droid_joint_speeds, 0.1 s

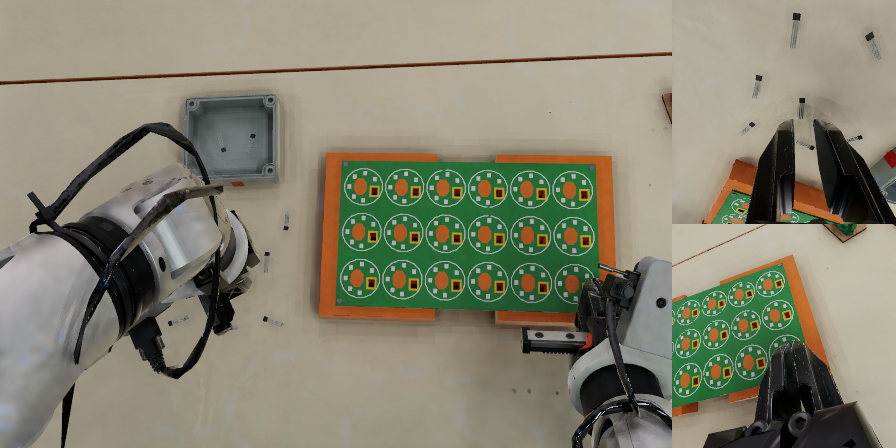R joints -11 -37 13 -35 75 48 -58, 283 -147 49, 77 -2 -64, -3 -100 -1, 1. L joints -107 38 -129 18 94 -42 29, 300 130 21, 0 -1 -100, 89 45 -1, 14. Camera 163 -12 690, 26 9 -96, 1 -100 -8

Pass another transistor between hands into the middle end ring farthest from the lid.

[-0.01, 0.01, 0.02, 0.02, -0.02, -0.01, 0.00, 1.00, 0.07, -0.03, 0.00, 0.04, 0.01, 0.03, -0.02, 0.82]
